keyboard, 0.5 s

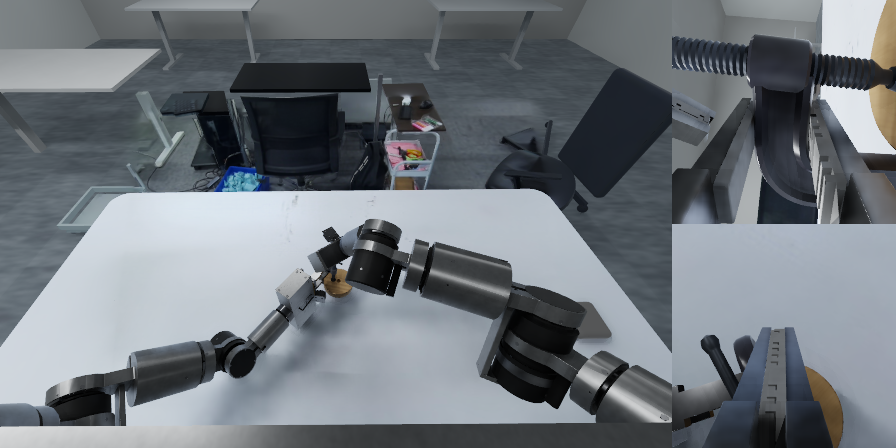R -18 592 443, -32 82 47, 82 0 57, 0. L -23 636 428, 60 0 80, 5 100 -4, 19. Base. Camera 735, 0 73 68, 100 0 0

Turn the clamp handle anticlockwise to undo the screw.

R> a11 r5 s36 L> x19
